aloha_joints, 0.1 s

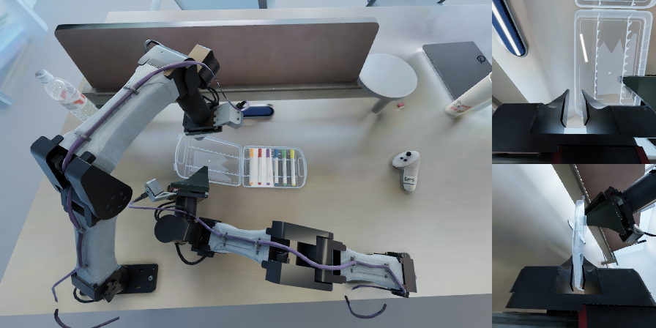R joints 78 152 105 44 80 -56, 284 131 77, 100 -4 -1, -1 -52 86, 10. L joints -30 134 131 -82 9 62, 394 134 103, -1 -18 -98, -100 5 1, 25. Camera 89 11 625, 36 -2 -93, -4 -100 0
[-0.526, 2.340, 2.286, -1.437, 0.162, 1.082, 0.29, 1.355, 2.656, 1.841, 0.766, 1.390, -0.981, 0.12]

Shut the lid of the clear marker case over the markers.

[-0.524, 2.316, 2.281, -1.437, 0.177, 1.085, 0.30, 1.356, 2.658, 1.855, 0.768, 1.413, -0.987, 0.00]
